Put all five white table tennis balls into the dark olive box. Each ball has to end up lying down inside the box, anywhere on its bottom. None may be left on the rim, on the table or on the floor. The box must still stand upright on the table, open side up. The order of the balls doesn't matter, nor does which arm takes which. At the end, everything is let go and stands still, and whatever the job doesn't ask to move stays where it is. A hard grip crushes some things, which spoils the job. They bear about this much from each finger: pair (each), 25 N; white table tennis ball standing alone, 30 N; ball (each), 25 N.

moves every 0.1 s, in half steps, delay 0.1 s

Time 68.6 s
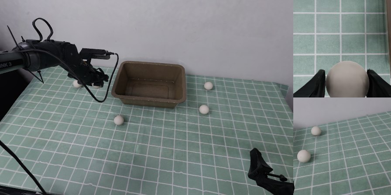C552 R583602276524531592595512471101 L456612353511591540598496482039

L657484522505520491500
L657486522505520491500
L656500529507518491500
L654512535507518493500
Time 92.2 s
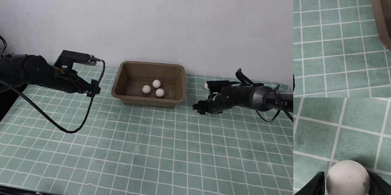C552 R562638337497592538600500507039 L448602337514584553596500474100

R480362503505498503500
R437358515507494507500
R400374524510492511500
R362418536512490514500
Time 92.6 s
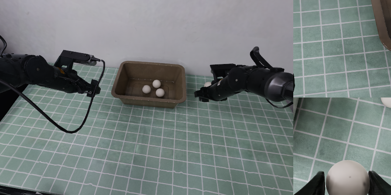C552 R557618340495590543599500510039 L448602337514584553596500474100

R344450540512490514500
R335482548514490514500
R336502551514490512500
R341520561516490512500
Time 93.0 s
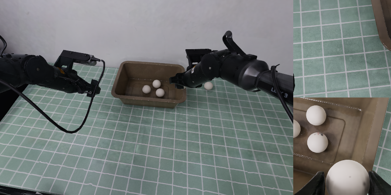C552 R531609348485586549598507517039 L448602337514584553596500474100

R344524570518490514500
R358542583518490514500
R369558589516490512500
R400572591513492508500
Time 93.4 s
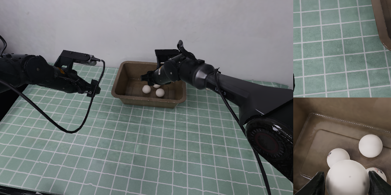C552 R506616360476580555596513523039 L448602337514584553596500474100

R423580586509496505500
R450572572506498503500
R466562559
R481542539
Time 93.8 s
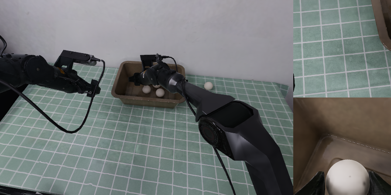C552 R493630373472576559595515526039 L448602337514584553596500474100

R489528524
R495512511498500498514
R499502504498500500512
R502496500498500500507
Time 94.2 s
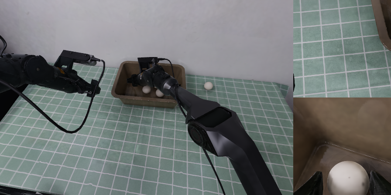C552 R491635378473576560595514527046 L448602337514584553596500474100

R502496498
hold
hold
hold
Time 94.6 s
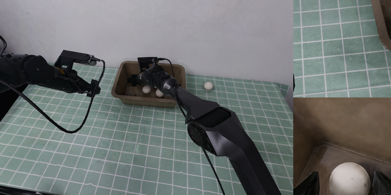C552 R491636378473576559595514527050 L448602337514584553596500474100

R502496500
R502496502
R500494502
R500494502
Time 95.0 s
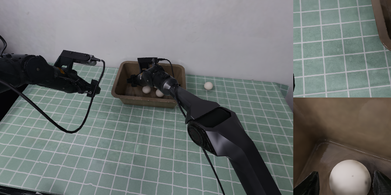C552 R491636377473576559595514527050 L448602337514584553596500474100

hold
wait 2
R503478494
R508458485
R528416468498502498500
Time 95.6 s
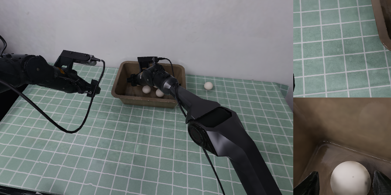C552 R491634377472576559595514527050 L448602337514584553596500474100

R548388453497506496500
R590394449495510495514
R626412450493514493514
R664454463490518489508
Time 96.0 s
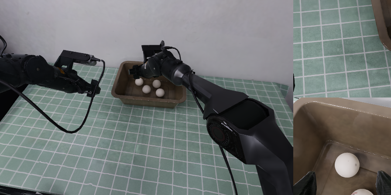C552 R499615370474577559596514525059 L448602337514584553596500474100

R682486470490520487500
R686508474488520488500
R682516476490520487500
R679516479492518489500
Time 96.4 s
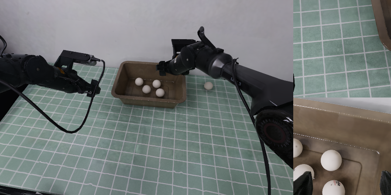C552 R528609365486581557599508513063 L448602337514584553596500474100

R677514481493518491500
R676526485493518491500
R674538490493516491500
R643564498495514493500
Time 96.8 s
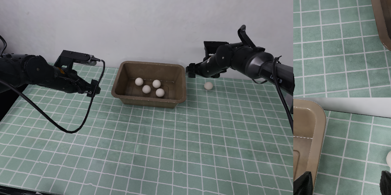C552 R557611362496584554600503502063 L448602337514584553596500474100

R614582506497510494500
R566582513497506496500
R532576512
R509550507
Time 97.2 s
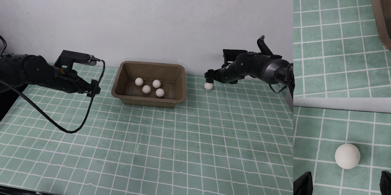C552 R576620363502585553600500496063 L448602337514584553596500474100

R503530504
R498518500
R498516500
R498516498
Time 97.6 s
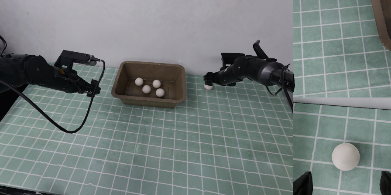C552 R576623364502585552600500497063 L448602337514584553596500474100

R498516498
R500516498
R500512498
R500506498
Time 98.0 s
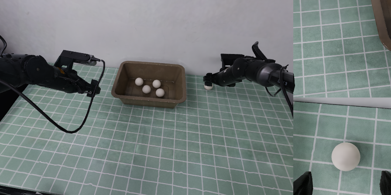C552 R576625364502585552600500496063 L448602337514584553596500474100

hold
hold
hold
R500516512
R499534524
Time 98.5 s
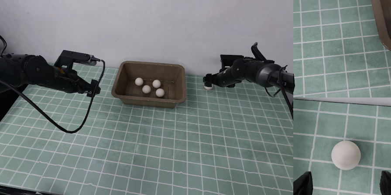C552 R576626364502585552600500496063 L448602337514584553596500474100

R499554538
R501560548
R502544542
R502526532
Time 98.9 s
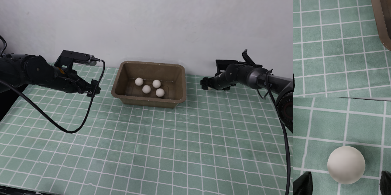C552 R576636368502586551600500496063 L448602337514584553596500474100

R501506520504502499495
R502496516504502499495
R502492512504502499492
R502492512504500499492
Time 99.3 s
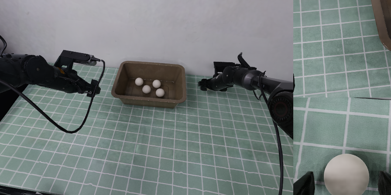C552 R576639370502586551600500496058 L448602337514584553596500474100

R501492510504500499492
R501492508504500499492
R501490508504500499492
R501492508502500500492
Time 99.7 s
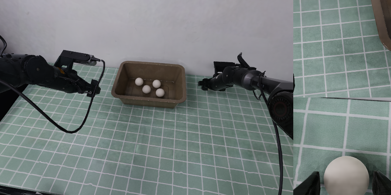C552 R576639371502586551600500495047 L448602337514584553596500474100

R501492506502500500492
R501494504500500500492
R500498500500500500494
R500500498500500498495
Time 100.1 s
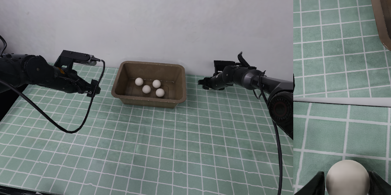C552 R576638372502585553600500495039 L448602337514584553596500474100

R500502498498500500495
R502502498498500500495
R499480496498498498506
R499458496
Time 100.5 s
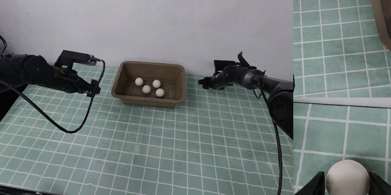C552 R576638372502585552600500495039 L448602337514584553596500474100

R491408495500498500500
R483362496500498502500
R440354488501496506500
R400366482499496508500
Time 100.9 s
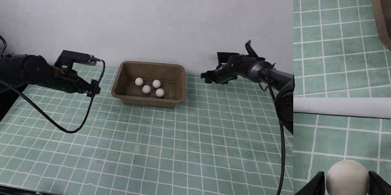C552 R575625371502586551600500496039 L448602337514584553596500474100

R357414472496494513500
R338450468494494513500
R331480465494494513500
R332494467494494513500
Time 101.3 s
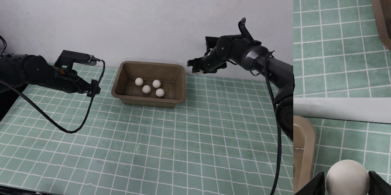C552 R553611368494586550600507499039 L448602337514584553596500474100

R332496469496494513500
R332500471496494513500
R332508471495494511500
R334514471493494509500
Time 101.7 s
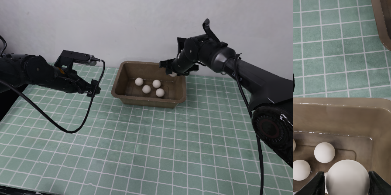C552 R524610363486587548599515503039 L448602337514584553596500474100

R339530476493496509500
R342542480495496509500
R376570493497498505500
R406590503496500503500
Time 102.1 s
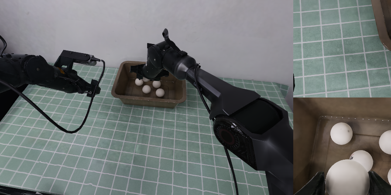C552 R497615360479587545598521506039 L448602337514584553596500474100

R449592513
R476584519
R493558521
R497534521
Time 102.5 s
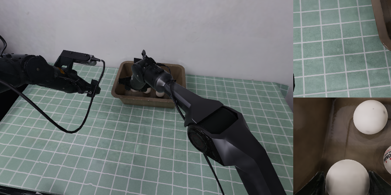C552 R487631360479588542598521505039 L448602337514584553596500474100

R498512516506500501514
R500498514506500501512
R502494512504500501507
R503494510
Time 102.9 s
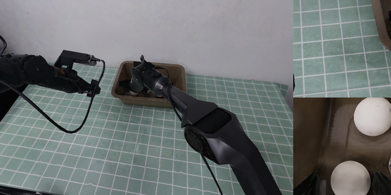C552 R486634361479588543598521505050 L448602337514584553596500474100

R503496508
R505498505
R505498505
R505498505
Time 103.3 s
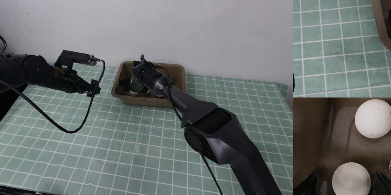C552 R486633362478587543597522505050 L448602337514584553596500474100

R502500502
hold
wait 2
R505484489
R509466481
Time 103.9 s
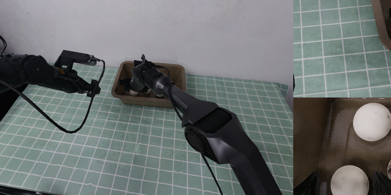C552 R486633362478587544597522505050 L448602337514584553596500474100

R518424459
R526386442
R531360431502500502540
R532350425502500502540
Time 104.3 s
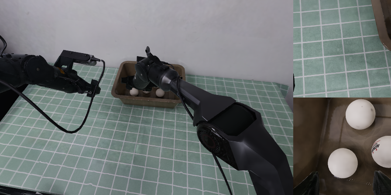C552 R491622356479588543598521505056 L448602337514584553596500474100

R528368425500500500537
R526390426496500499517
R518428443496500499506
R514456456494502497500
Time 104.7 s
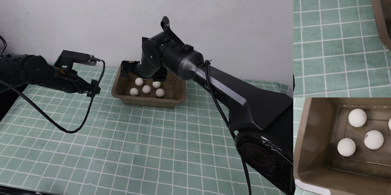C552 R496599347477586546597522506099 L448602337514584553596500474100

R506482471494500497500
R501496480494500497500
R498500486
R496498488
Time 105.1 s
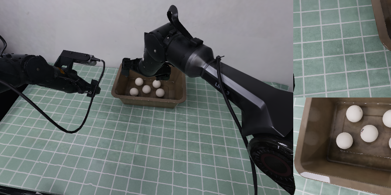C552 R497595344479587545598521505099 L448602337514584553596500474100

R496498488
R495498491
R495498491
R497496494
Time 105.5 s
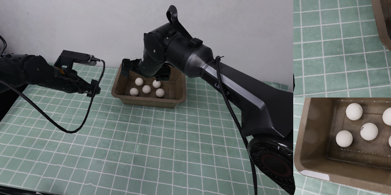C552 R497595343479587544598521506099 L448602337514584553596500474100

R498496498
R500496500
hold
hold
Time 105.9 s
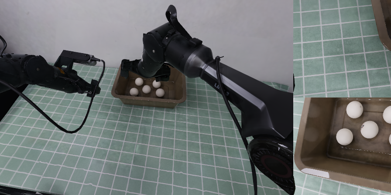C552 R497595342479588544598520506099 L448602337514584553596500474100

hold
hold
hold
hold
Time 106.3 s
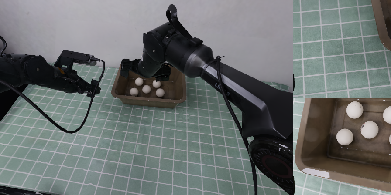C552 R497595342479588544598521506099 L448602337514584553596500474100

hold
hold
hold
hold
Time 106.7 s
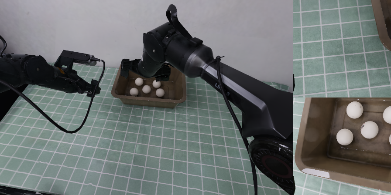C552 R497595342479588544598521506099 L448602337514584553596500474100

hold
hold
hold
hold
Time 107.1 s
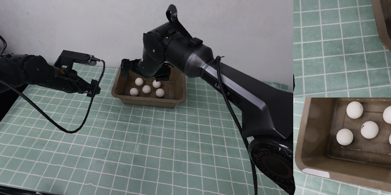C552 R497595342479588544598521506099 L448602337514584553596500474100

done
